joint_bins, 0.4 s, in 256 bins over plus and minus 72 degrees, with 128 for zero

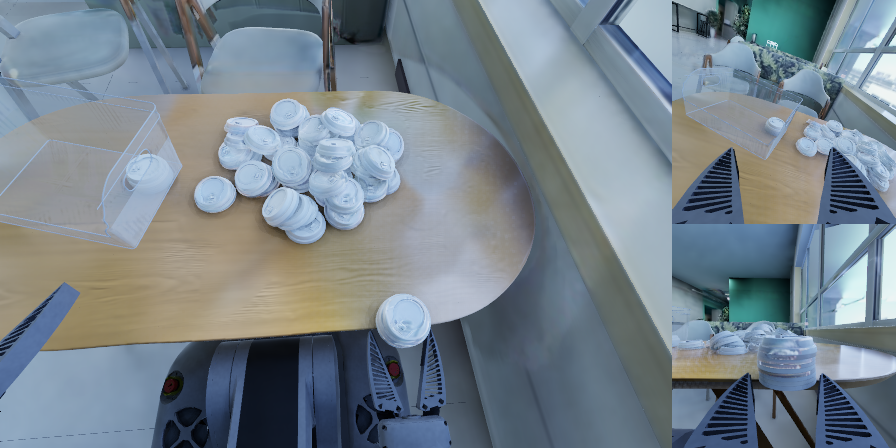R joints -112 -22 -23 -80 -3 58 -33, 330 -214 1, 100 1 4, 1 -100 1, 87. L joints 141 -16 -8 -168 -17 32 -11, 358 250 186, 93 -2 -35, 10 -94 32, 119. Camera 254 -87 545, 48 -5 -88, -6 -100 3

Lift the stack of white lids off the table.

128 128 128 127 128 127 128 125 128 128 128 128 128 128 128 253
